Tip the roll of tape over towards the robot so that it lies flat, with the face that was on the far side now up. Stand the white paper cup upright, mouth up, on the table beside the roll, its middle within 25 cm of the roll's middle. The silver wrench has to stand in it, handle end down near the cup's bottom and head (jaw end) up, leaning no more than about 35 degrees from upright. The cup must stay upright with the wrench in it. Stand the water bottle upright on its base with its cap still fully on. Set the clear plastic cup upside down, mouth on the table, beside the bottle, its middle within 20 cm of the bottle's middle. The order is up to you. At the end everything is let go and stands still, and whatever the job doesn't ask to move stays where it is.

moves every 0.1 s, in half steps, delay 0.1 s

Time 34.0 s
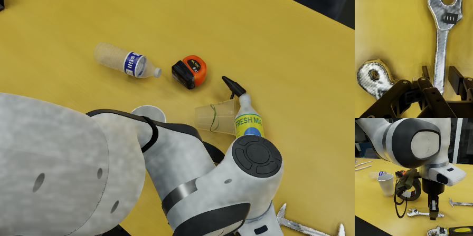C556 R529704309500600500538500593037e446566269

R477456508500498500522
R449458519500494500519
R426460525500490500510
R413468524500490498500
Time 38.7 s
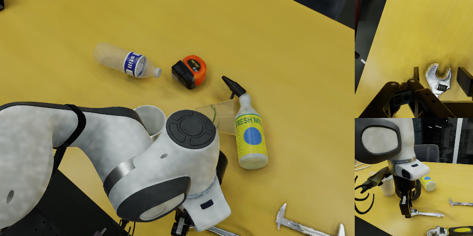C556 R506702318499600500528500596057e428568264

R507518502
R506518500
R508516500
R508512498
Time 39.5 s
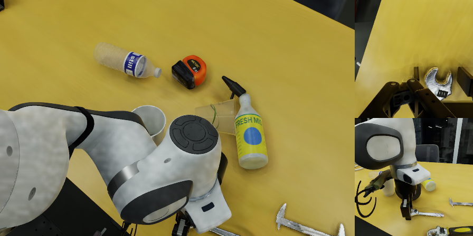C556 R506705318498600501528500596057e432567265

R508504498
R505504497
R503504495
R501502496
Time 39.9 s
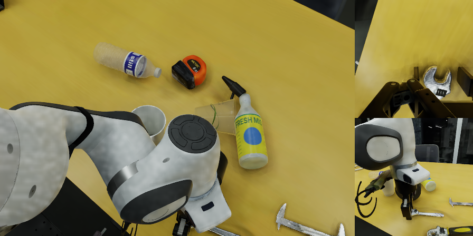C556 R507705319500600501529500596057e432567266

R501502496
R499502496
R499502496
hold
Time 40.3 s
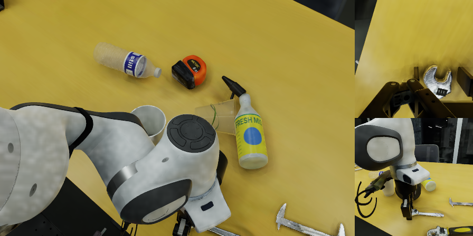C556 R507705319500600500529500596057e432567266

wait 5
R499500496500500502460
R499500496500500502460
R497502495500500502460
R495504495500500502460
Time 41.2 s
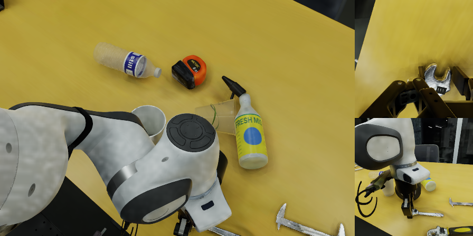C556 R508704319501600500529499596039e431567266

R493506498501500504462
R493506498501500504462
R493506498501500504462
R493506498
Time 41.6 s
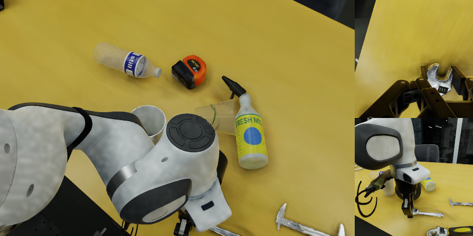C556 R508704318501600500529499596039e429568264

R493506498
R493506498
R493506498
R470476489
R446446482
R420408493505500513490
R406372511511498518490
R406346538518496524490
R431374538517494518490
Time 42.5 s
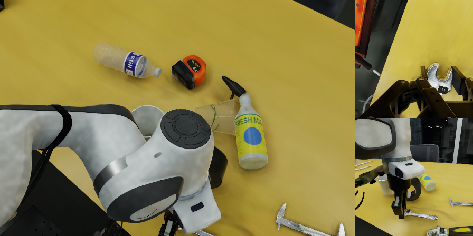C556 R496694316491600500531503595039e419571257

R432372550520494522490
R428374565522492532490
R418362584527492543490
R438388573523492534490
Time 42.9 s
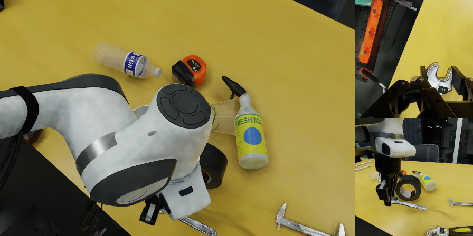C556 R487680322479597506530500595039e412574250

R442386582524490537490
R438384590523490544490
R434376607526488553490
R436370617528488557490
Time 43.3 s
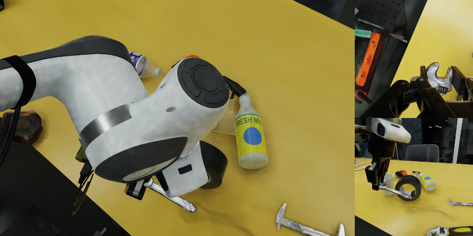C556 R479667331462591515529497596039e416572249

R457398591521490544490
R461404594521488544490
R461402600522488548490
R461400611523486550490
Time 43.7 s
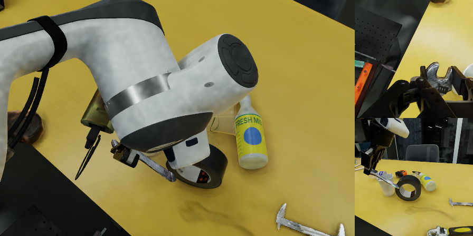C556 R472655345442578522528494596039e428568253

R469406609522486548490
R479416600521486542490
R487434573516488533490
R493442564515490527490
